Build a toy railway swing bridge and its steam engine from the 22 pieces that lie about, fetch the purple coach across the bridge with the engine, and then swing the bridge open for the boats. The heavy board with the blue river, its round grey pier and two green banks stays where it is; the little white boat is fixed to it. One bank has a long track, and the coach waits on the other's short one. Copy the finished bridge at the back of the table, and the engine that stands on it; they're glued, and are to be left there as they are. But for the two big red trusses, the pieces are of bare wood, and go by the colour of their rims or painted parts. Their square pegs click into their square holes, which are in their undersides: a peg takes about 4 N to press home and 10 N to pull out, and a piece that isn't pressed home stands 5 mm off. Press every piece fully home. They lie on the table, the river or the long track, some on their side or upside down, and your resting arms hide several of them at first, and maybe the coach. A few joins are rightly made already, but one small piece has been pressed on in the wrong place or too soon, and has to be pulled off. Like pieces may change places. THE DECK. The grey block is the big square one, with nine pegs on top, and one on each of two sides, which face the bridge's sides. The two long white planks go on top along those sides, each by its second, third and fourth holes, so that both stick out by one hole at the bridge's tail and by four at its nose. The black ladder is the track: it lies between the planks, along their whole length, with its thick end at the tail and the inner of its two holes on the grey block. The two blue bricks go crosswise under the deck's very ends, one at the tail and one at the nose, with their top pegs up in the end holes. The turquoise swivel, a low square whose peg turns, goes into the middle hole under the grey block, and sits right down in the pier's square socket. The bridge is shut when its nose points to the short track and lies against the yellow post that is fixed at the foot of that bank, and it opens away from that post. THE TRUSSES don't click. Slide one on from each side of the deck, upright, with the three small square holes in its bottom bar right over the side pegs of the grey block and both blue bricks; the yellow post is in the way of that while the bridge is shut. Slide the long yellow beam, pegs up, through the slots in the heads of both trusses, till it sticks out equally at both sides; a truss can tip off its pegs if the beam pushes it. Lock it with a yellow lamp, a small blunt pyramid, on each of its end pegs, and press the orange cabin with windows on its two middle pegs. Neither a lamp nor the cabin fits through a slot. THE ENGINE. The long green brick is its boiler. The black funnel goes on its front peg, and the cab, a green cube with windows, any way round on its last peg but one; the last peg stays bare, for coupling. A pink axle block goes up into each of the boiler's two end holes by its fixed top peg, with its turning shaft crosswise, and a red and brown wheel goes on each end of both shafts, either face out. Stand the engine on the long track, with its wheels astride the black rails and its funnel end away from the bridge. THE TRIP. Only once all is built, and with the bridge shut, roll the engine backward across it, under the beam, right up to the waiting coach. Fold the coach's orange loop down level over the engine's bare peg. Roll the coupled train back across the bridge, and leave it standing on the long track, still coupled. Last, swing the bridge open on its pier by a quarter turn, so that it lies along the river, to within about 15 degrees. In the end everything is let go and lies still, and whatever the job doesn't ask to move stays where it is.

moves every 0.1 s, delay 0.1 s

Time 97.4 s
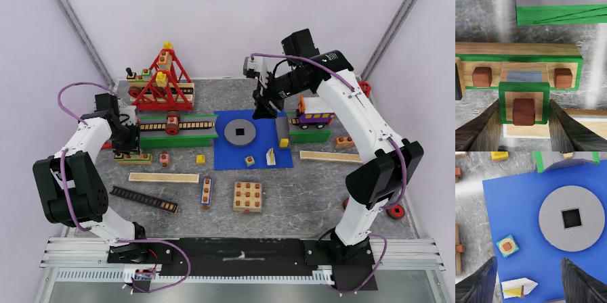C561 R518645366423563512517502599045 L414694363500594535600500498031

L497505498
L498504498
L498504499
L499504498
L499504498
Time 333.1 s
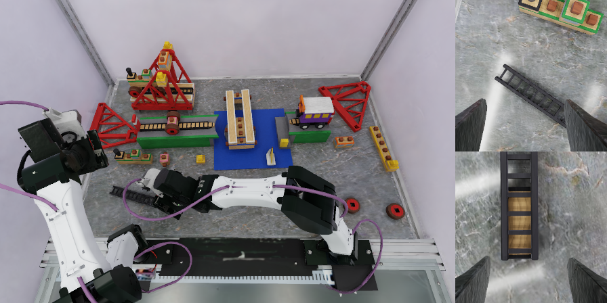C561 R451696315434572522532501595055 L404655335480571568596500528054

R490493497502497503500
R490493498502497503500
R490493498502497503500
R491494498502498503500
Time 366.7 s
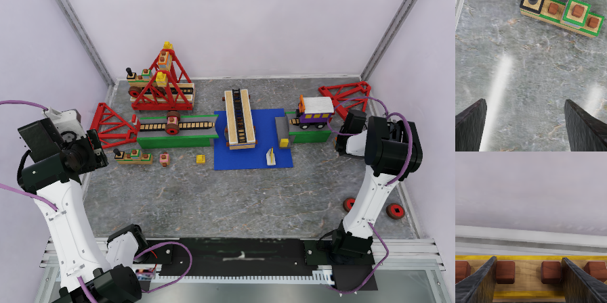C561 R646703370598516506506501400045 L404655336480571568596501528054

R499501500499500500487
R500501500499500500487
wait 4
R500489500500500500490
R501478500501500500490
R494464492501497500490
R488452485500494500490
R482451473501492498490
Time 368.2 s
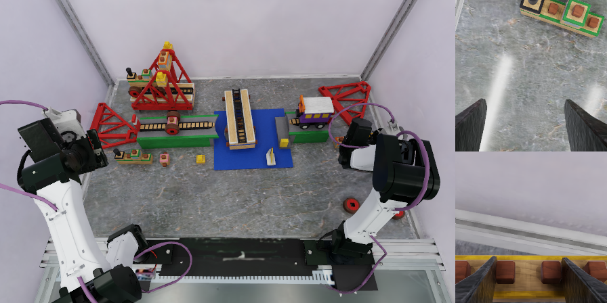C561 R639695357596521517518498402045 L404655336480571568596501528054

R491492491504495495490
R493489495505496495490
R495484499507497495490
R498484503507499495490
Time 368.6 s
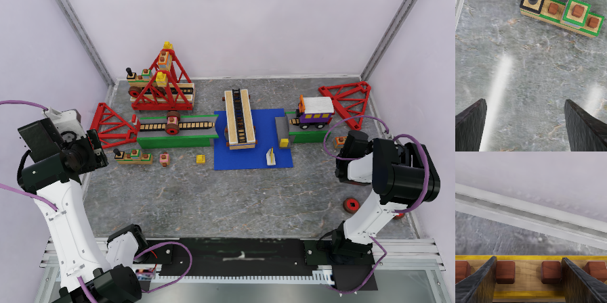C561 R636700351595523523524496403045 L404655336480571568596501528054

R499486505506500495490
R500488506505500495490
R500493505504501495490
R500496503502501496490
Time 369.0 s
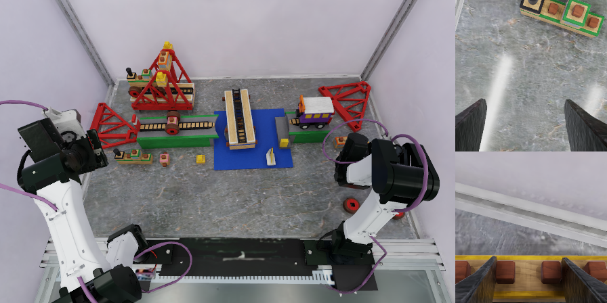C561 R635700351594521525526499403045 L404655336480571568596501528054

R500495503502501496490
R501490504503501496490
R501488504503501496490
R501488504502502496490
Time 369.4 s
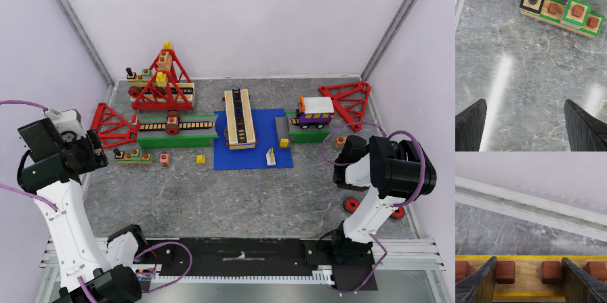C561 R635702351594521526527499404045 L404655336480571568596501528054

R501488503502502496490
R501488503501502496490
R501488503501502496490
R501489502501502496490
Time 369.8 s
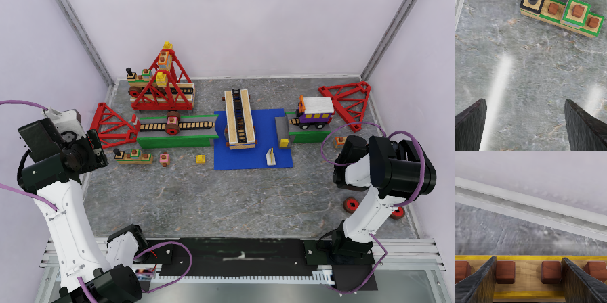C561 R635702352594521527527500404045 L404655336480571568596501528054

R502490501502503496490
R503492501502503497490
R503494501501502498490
R502497501
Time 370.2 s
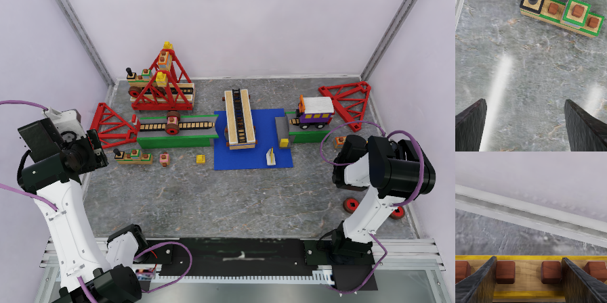C561 R635700352595518526526499403045 L404655336480571568596501528054

R501499501
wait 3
R500504500500500501490
R500507500
R500510500500501502490
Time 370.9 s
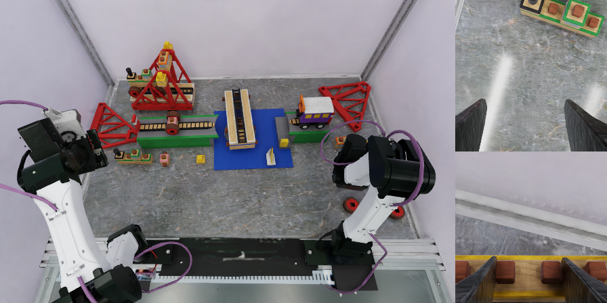C561 R635699352595517525525499403045 L404655336480571568596501528054

R500510500
R500508500
R500508499
R500508499
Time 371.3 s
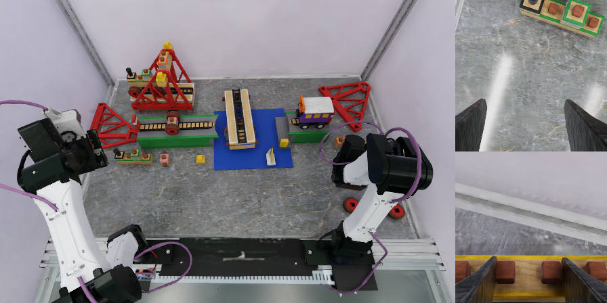C561 R635702352595518524525498403045 L404655336480571568596501528054

R500505499
R500504499
R500504499
R500503499
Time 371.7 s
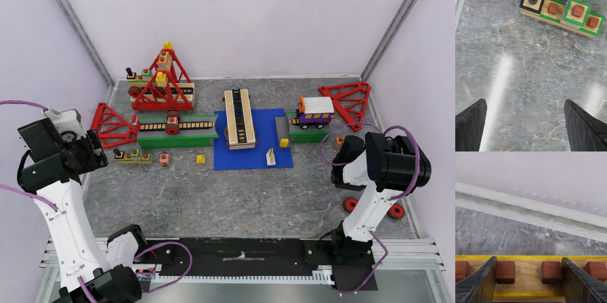C561 R635703352595518524525499403045 L404655336480571568596501528054

R500503499
R500503499
R500503499
R500503498
R500503499
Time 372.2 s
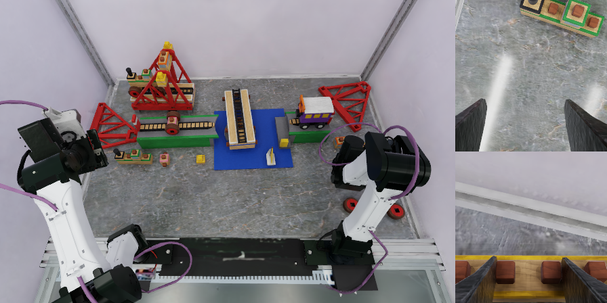C561 R635703352595518524524500403045 L404655336480571568596501528054

R499502499
R499502499
R499502499
R500502498
R500502499
R499502499
R499502499
R499502499
R500502499
R499502499
R499502499
R499502499
R500500500500500500508
R500499501
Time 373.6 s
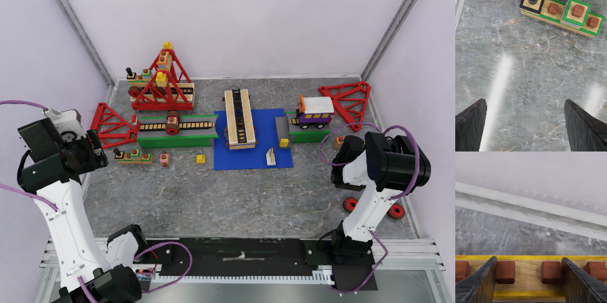C561 R635703352595518524524500403045 L404655336480571568596501528054

R500499501501500500524
R500499501501500500524
R500499500500500500519
hold
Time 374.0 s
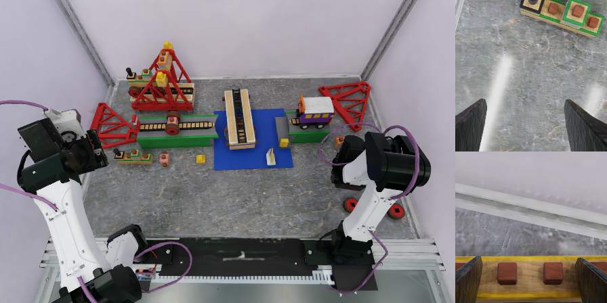C561 R635703353595517524524502403067 L404655336480571568596501528054

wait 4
R490489497
R480479495
R478473494493498500500
R483469493489498501500
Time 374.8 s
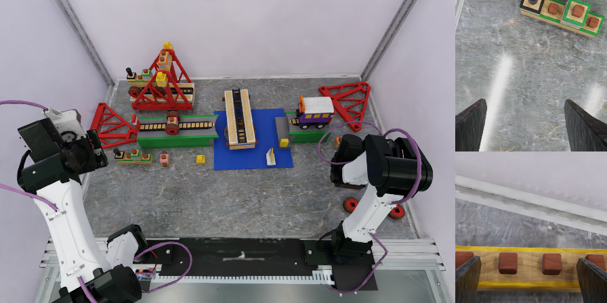C561 R632701353595519526527499404069 L404655336480571568596501528054

R495478490482497502500
R501486493477495502500
R502491497475492503500
R503494500473490505500
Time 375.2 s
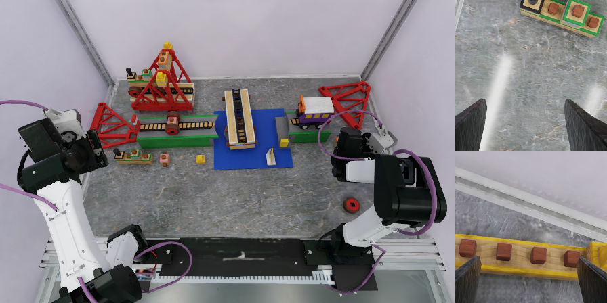C561 R629694351593526527531486406069 L404655336480571568596501528054

R504492502474489505496
R504490504475488506500
R503491504475487507494
R503491504475486507500
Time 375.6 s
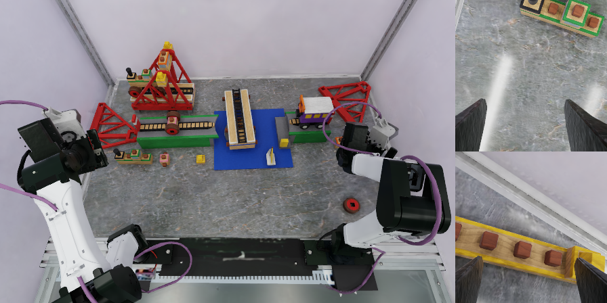C561 R630694350588539526541464416065 L404655336480571568596501528054

R503491505477485508495
R503491505477485508500
R503490505479484509495
R503490506479484509500
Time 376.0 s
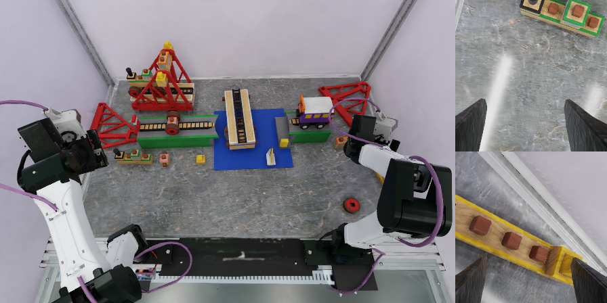C561 R630694349581554524554449433060 L404655336480571568596501528054

R503493506480484510494
R503494506480483511500
R503498507480483512494
R503502506479482513500
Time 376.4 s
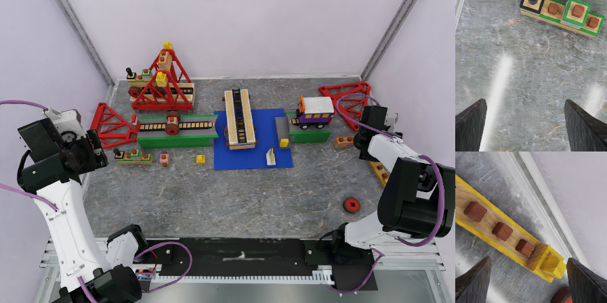C561 R631691349571567522567445451054 L404655336480571568596501528054

R503504506480482514494
R503504505481481515500
R503503506483481516500
R502504506484481517500
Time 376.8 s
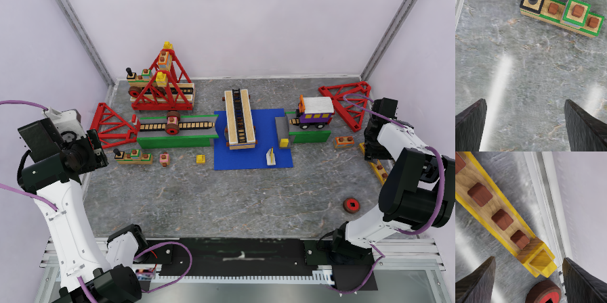C561 R632693348557581515581448473048 L404655336480571568596501528054

R502505507485480518500
R502507507486480519500
R502508506488480520500
R502508506489480521500
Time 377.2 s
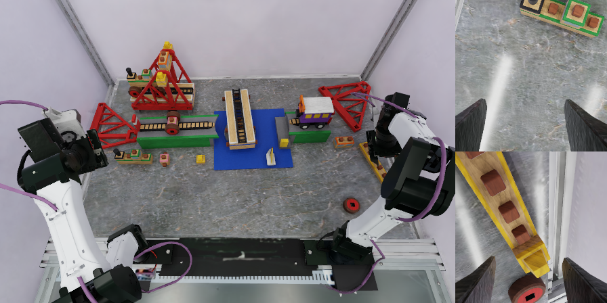C561 R633694348539592508592461492048 L404655336480571568596501528054

R501509506491480521500
R501509507493481521500
R500508507496484517500
R500507507498486516500
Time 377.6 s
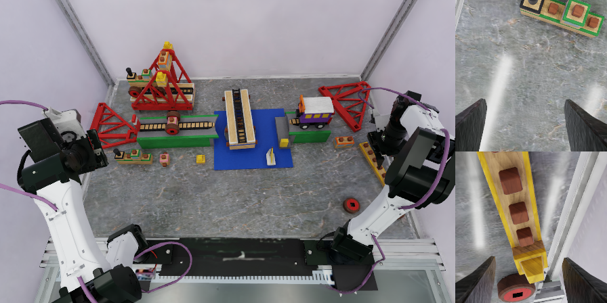C561 R633696347519598501598481509048 L404655336480571568596501528054

R500508507499486515500
R501508508499486516500
R502507509500489512500
R501505508502492508500
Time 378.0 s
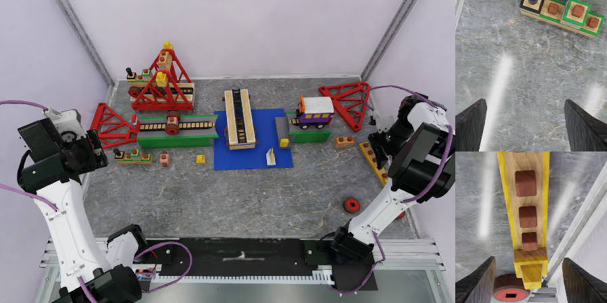C561 R633698347505600498598496518048 L404655336480571568596501528054

R501502508503494504500
R502500509504496502500
R503500509504496501500
R504500510504497500500
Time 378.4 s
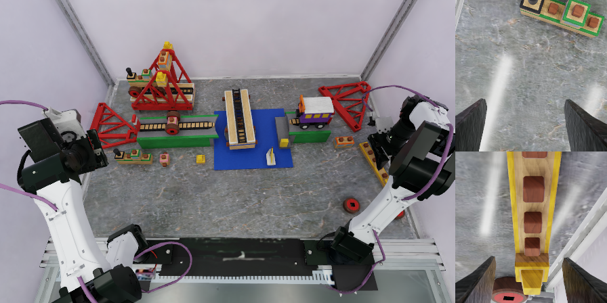C561 R633699347500600497598501522048 L404655336480571568596501528054

R504500509504498500500
R504500507503499499500
R503501504
R502502503
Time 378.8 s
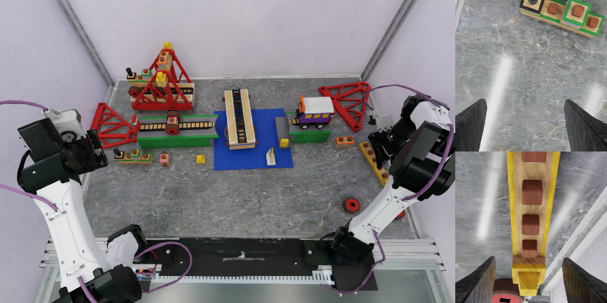C561 R633699348499600499597501524048 L404655336480571568596501528054

R502502503
R501502502
hold
hold
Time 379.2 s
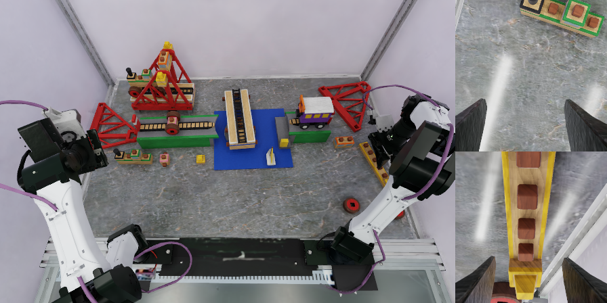C561 R634699349500600500597500524048 L404655336480571568596501528054

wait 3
R498508499
R497515499499499500500
R496520499
R495520496
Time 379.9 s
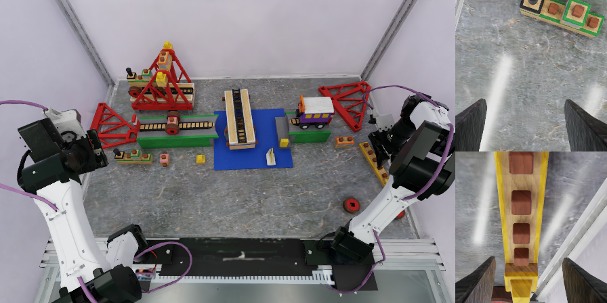C561 R634700350500600502597499524048 L404655336480571568596501528054

R496519495
R497516497
R497515497
R496515496
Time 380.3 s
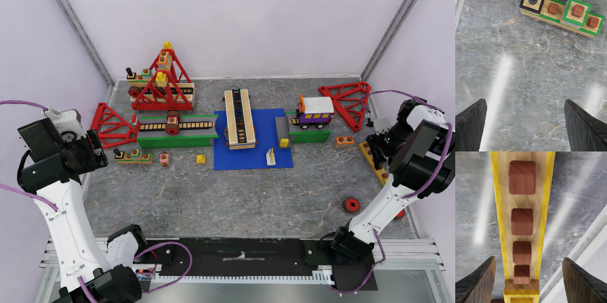C561 R634705350500600501597499524048 L404655336480571568596501528054

R496515495
R496515495
R496513495
R496511495
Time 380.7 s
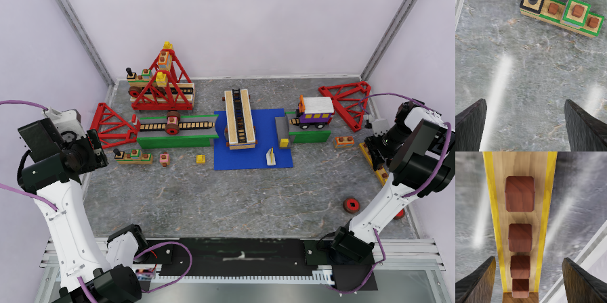C561 R634707350500600502597499524048 L404655336480571568596501528054

R495508495
R495506494
R495506494
R495506493
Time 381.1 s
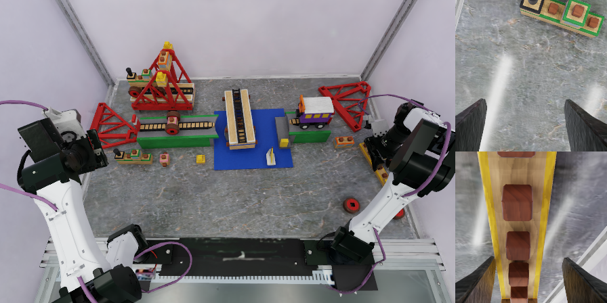C561 R634708350501600502597499524048 L404655336480571568596501528054

R495505494
R495505494
R497502497
R498501498
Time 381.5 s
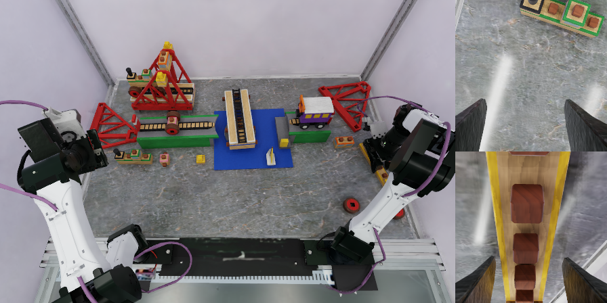C561 R634710349500600500597500524048 L404655336480571568596501528054

hold
hold
R500500500500500500470
R500500500500500500470
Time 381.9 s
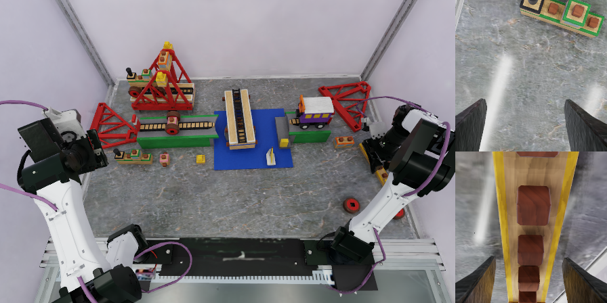C561 R633710348499600500597501524043 L404655336480571568596501528054

R500500500500500500479
R500500500500500500487
R500500500500500500487
R500500500500500500487
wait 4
R499484500
R499467499
R493447498
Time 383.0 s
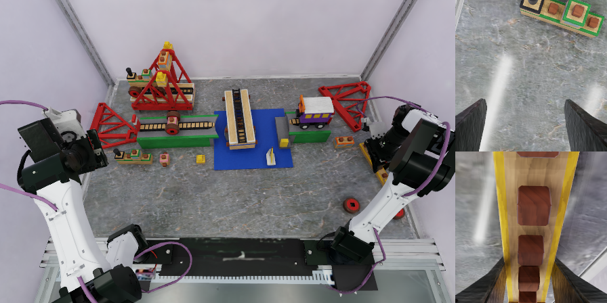C561 R633710348499600500597501524031 L404655336480571568596501528054

R490428500502502499490
R484416499503503498490
R487431497503503498490
R483433492502504499490
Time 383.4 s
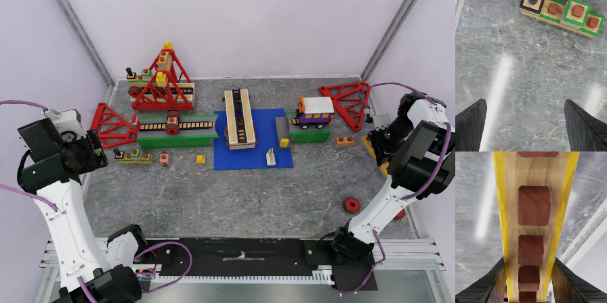C561 R631695350499600500597501525031 L404655336480571568596501528054

R470443485500506500490
R457443482500508501490
R449450482502509500490
R449458482503510499490
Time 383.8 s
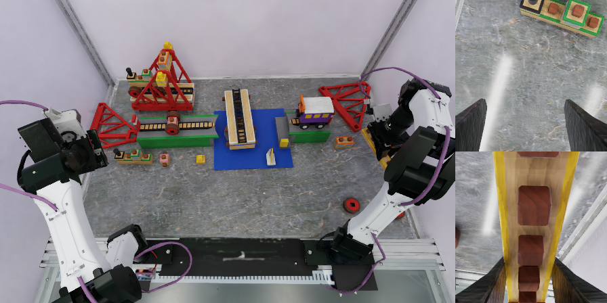C561 R622682347499600498597502522031 L404655336480571568596501528054

R454469482502511499490
R455482480500511500490
R455489480499511501490
R456492481500511500490
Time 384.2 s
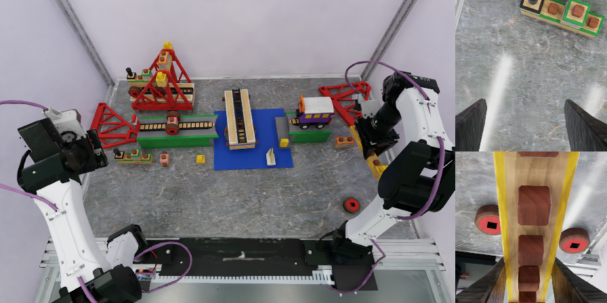C561 R607675344499600499598501517031 L404655336480571568596501528054

R456493483502512500490
R456494485503512500490
R458496486504512500490
R458499488504512500490
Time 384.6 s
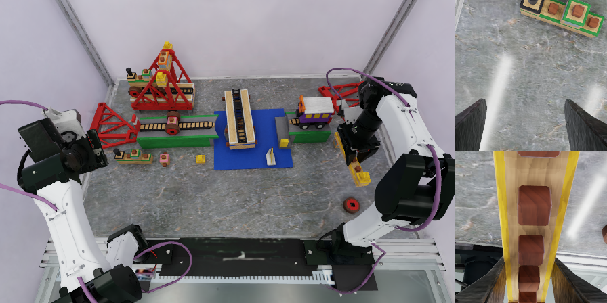C561 R592676338499600496599501512031 L404655336480571568596501528054

R457501490504513500490
R458502492505513500490
R458504492505513500490
R458505492505513501490
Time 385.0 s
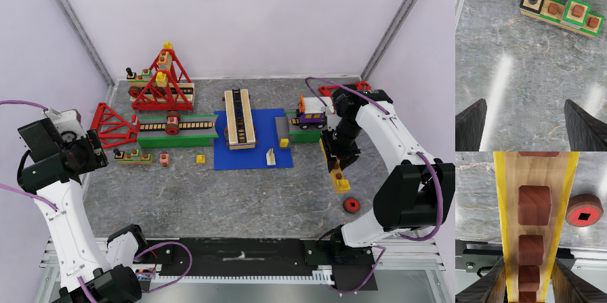C561 R579678334500600495600500506031 L404655336480571568596501528054

R459505493505512501490
R458506494505512501490
R457507494505513501490
R458507494505513502490
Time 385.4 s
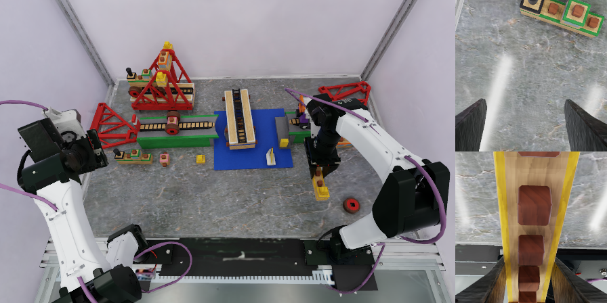C561 R566682330501600495600499500031 L404655336480571568596501528054

R458508494505513502490
R458509495505513502490
R458510495504513502490
R457512495504513502490
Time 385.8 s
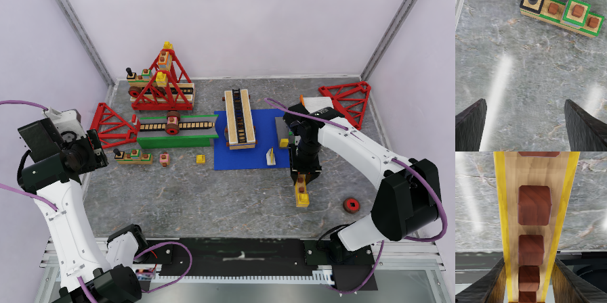C561 R553686327501600497600499494031 L404655336480571568596501528054

R457515495502513502490
R457517494502512501490
R457517495502512502490
R456517495502512502490
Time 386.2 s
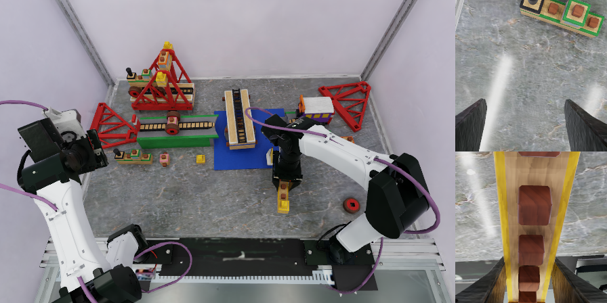C561 R540691323501600498599498488031 L404655336480571568596501528054

R458517496502512502490
R460517496502512502490
R463516498502511502490
R467512500502510503490
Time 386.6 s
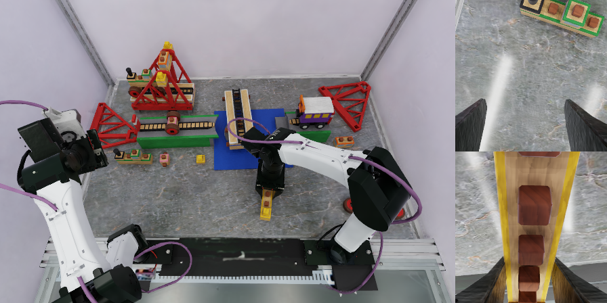C561 R529697320502600497598497482031 L404655336480571568596501528054

R471509502503509503490
R474505504503507503490
R480500505503506504490
R485500507503505503490
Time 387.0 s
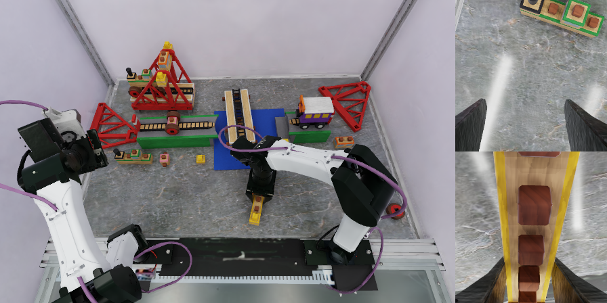C561 R523703317503600497597496476031 L404655336480571568596501528054

R488500508503504503490
R489503507502503503490
R490504506502502503490
R492505505502502502490
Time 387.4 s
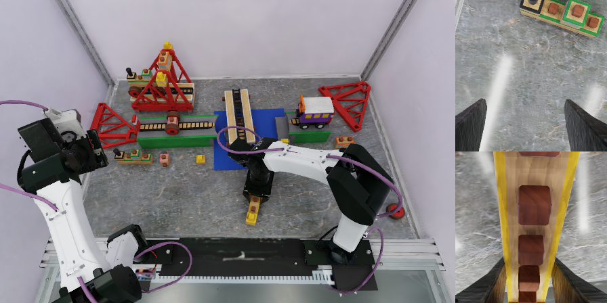C561 R521704318502600498597498474031 L404655336480571568596501528054

R493506503502502502490
R495506502
R497504501
R497501502
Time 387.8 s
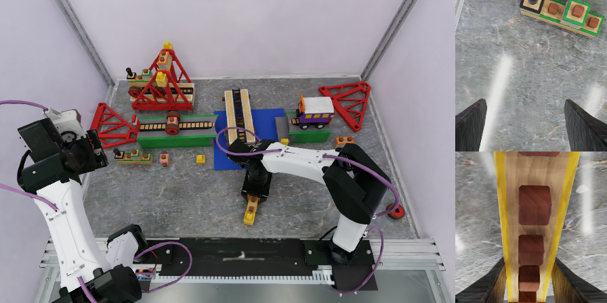C561 R519706319501600499596499474031 L404655336480571568596501528054

R497499502
R498499502
R498499502
R499499502
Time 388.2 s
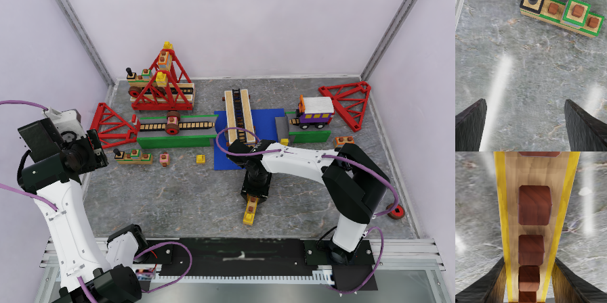C561 R519707319500600500596499473031 L404655336480571568596501528054

hold
hold
hold
hold
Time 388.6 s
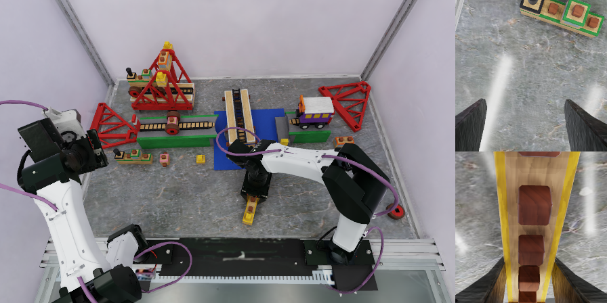C561 R519707319500600500596500472031 L404655336480571568596501528054

R499502501
R499505501
R499507501500499500490
R500509500
R502510499
R502509499
